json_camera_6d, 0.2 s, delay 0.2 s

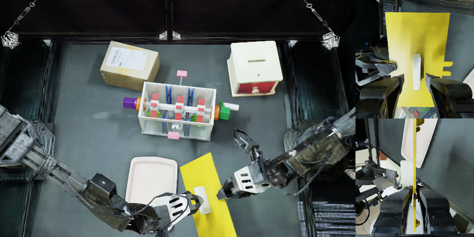R 113 196 865, -68 44 59, 68 9 73, 4. L 43 214 855, 69 9 72, -68 44 60, 35. Camera 1066, 0 -37 -93
{"right": {"position": [0.113, 0.196, 0.865], "rotation": [-0.267, -0.896, 0.355, 0.680, 0.087, 0.728], "gripper": 0.004}, "left": {"position": [0.043, 0.214, 0.855], "rotation": [0.260, 0.896, -0.360, -0.675, 0.435, 0.596], "gripper": 0.035}}

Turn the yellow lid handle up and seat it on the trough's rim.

{"right": {"position": [0.113, 0.196, 0.864], "rotation": [-0.268, -0.895, 0.356, 0.678, 0.087, 0.730], "gripper": 0.000}, "left": {"position": [0.059, 0.213, 0.883], "rotation": [0.256, 0.901, -0.351, -0.678, 0.426, 0.599], "gripper": 0.030}}
